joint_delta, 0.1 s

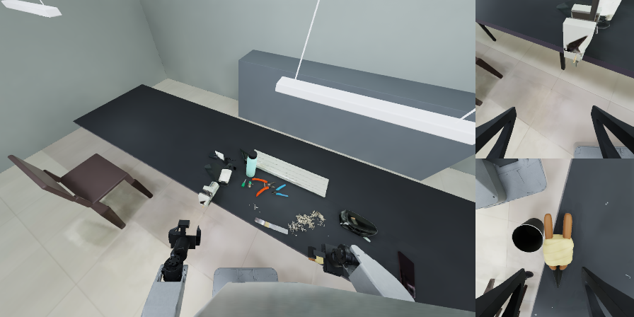R joints 38 -35 4 110 51 -29 65, 202 -350 55, -1 0 -100, 97 -26 -1, 63. L joints -42 7 5 -115 1 23 0, 328 299 136, 78 7 -62, -1 -99 -13, 89. Torso joints -41. Base. Camera 158 61 916, 60 0 -80, 0 -100 0

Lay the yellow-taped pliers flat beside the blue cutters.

R500499500502500500500501 B500500500
